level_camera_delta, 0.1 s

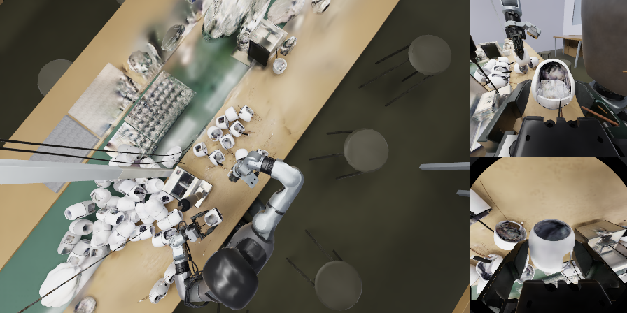R 7 873 -1, -19 98 -12, -65 -21 -73, 68. L -101 862 -207, 86 7 50, 50 7 -86, 67. Camera 997, 0 100 8, 100 0 0

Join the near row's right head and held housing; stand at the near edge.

R498499437490444510459 L500500500500500500459
